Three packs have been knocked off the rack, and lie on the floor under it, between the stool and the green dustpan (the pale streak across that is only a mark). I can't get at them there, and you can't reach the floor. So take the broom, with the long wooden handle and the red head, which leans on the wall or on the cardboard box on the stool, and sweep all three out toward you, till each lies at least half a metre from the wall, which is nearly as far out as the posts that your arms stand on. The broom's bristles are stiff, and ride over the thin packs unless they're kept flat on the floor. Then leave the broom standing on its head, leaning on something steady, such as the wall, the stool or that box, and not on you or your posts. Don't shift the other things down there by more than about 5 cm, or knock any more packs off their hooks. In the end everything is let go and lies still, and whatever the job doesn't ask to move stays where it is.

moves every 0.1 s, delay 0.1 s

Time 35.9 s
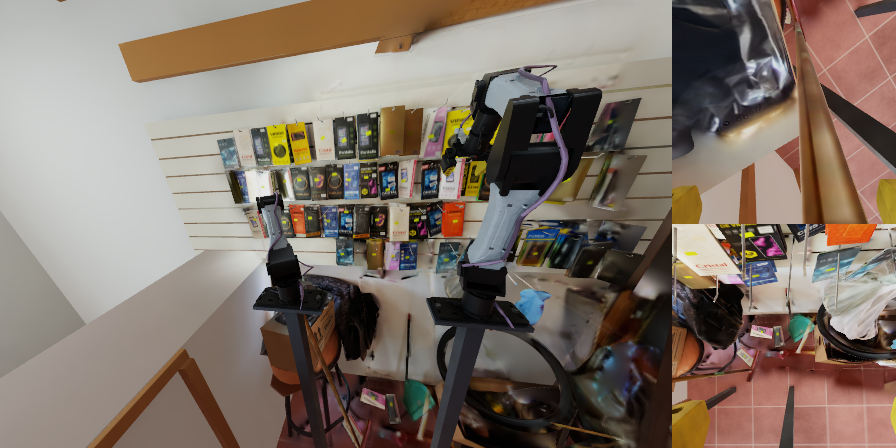C521 R602523411506586550598503483082 L444664420519598497569485430075

R500503501 L508501490496499497500
L505500492497499498500
L503499495
L501499497
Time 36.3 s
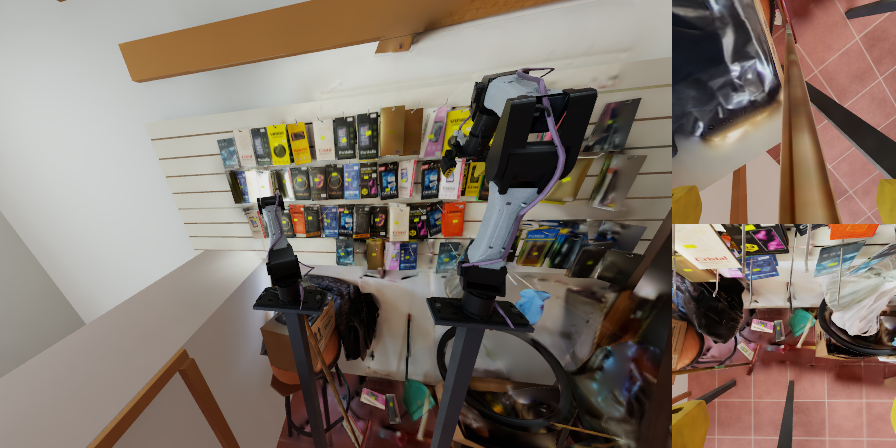C521 R602524412505587548599503484082 L446665419521598495569481430075

hold
hold
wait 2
L501503498500500501495
L502507495501501502495
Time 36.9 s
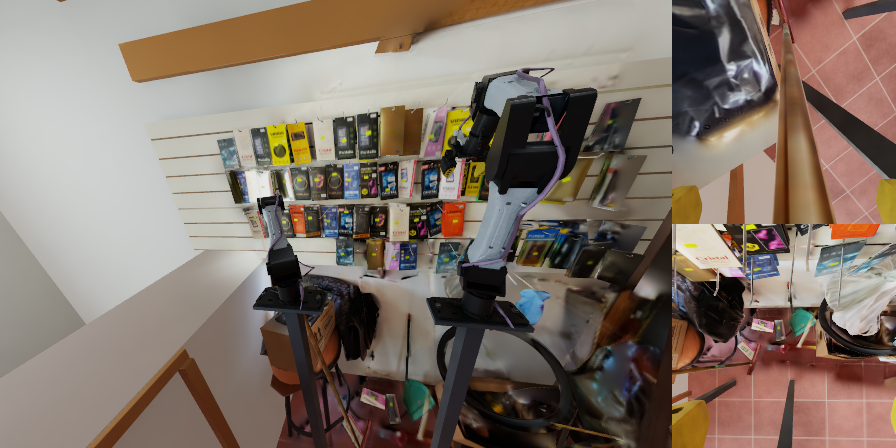C521 R602524412505587548599504484082 L446665418522597495569481431075

L502508494501501502492
L502508496501501502495
L498505502502500502483
L496503506503500503485
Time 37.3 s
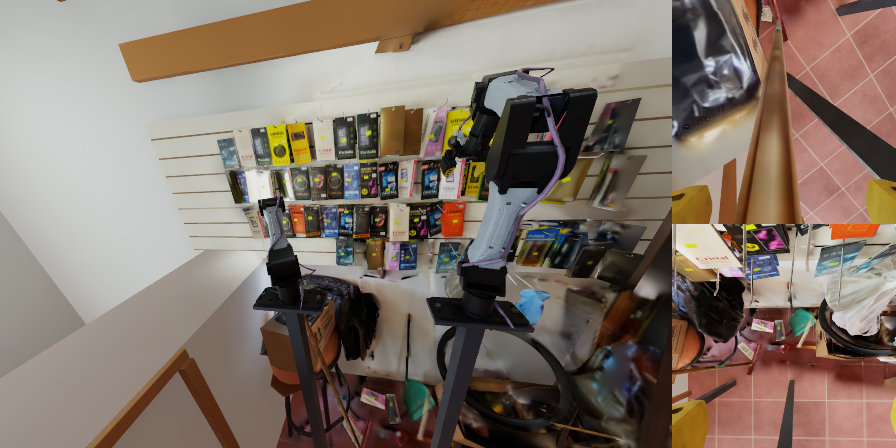C521 R602524412505587548599503484082 L448666415522597493569479431063

L496502506503500503492
L496502505502500502500
L497502504
L497502504
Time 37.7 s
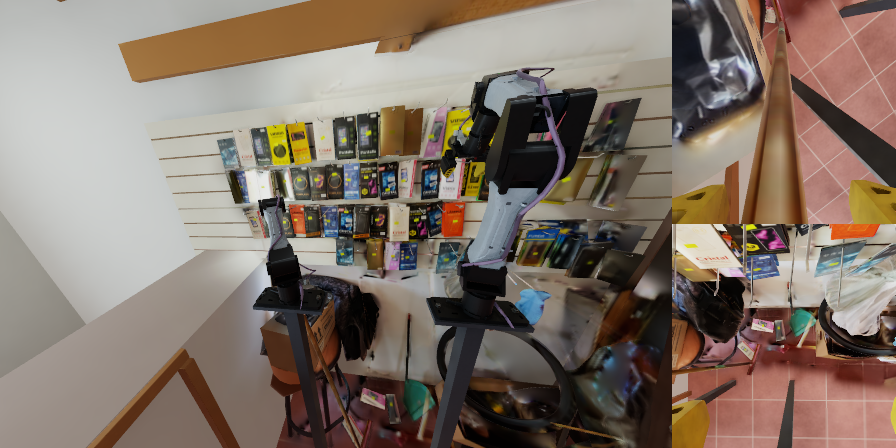C521 R602524412505587548599503484082 L448667416522597494569480431052

L497502503502500502460
L497501502501500502460
L497501502501500502467
L498501501500500501479
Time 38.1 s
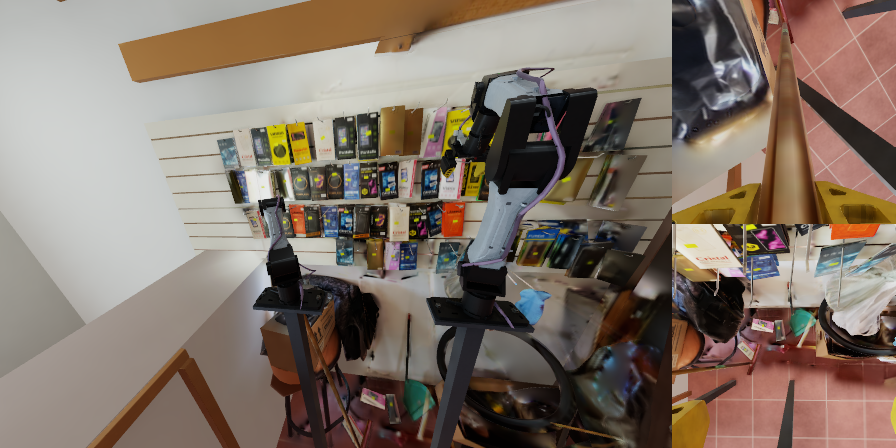C521 R602524412505587548599503484082 L447667416521598495570481431022

L498501501500500501479
L498501501500500501479
L505499496500500502490
L511498493
L523495487502500503490
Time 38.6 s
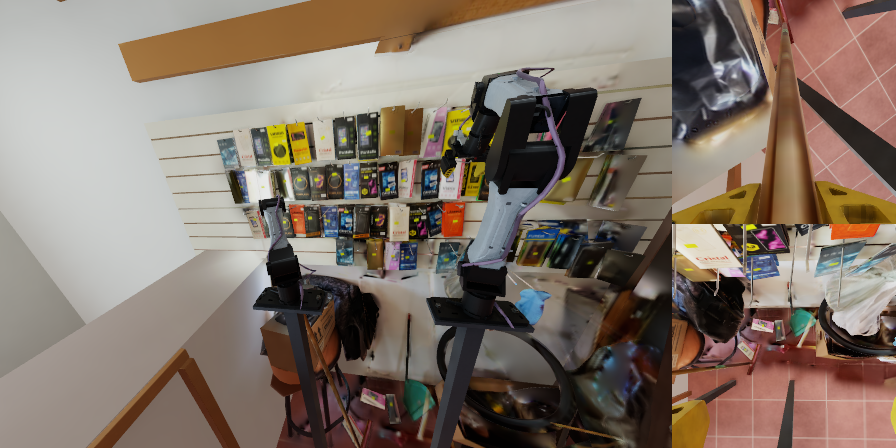C521 R602524412505587548599503484082 L448667416521598495570481431022

L531494482502500503490
L528495484502500503490
L528495485502499503490
L530495484502498502490
